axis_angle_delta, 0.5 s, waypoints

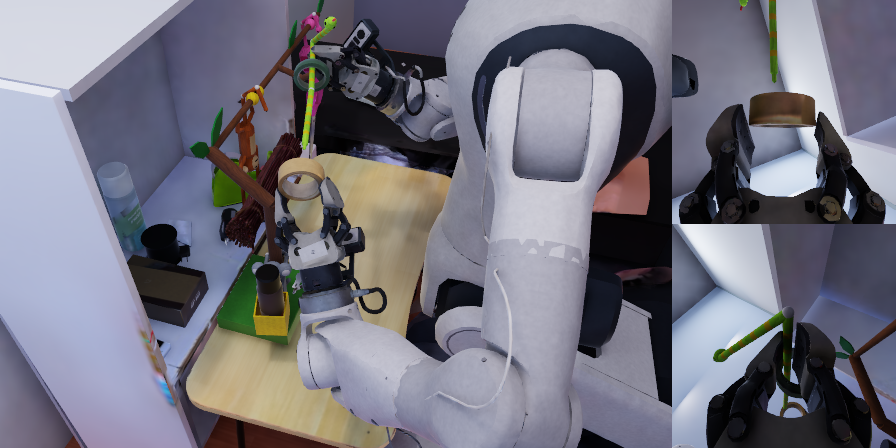R 371 -80 465, 79 32 52, 53 6 -84, 9. L 294 198 413, 40 -60 69, 92 23 -33, 64. Camera 53 802 957, 22 -69 -69, -95 -30 0

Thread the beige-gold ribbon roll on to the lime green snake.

right position: -0.1 -0.5 -0.3; rotation: -0.25 -0.25 -0.94 0.1; gripper: 0.0
left position: 0.1 -0.1 2.1; rotation: -0.87 -0.44 -0.22 2.2; gripper: 2.4
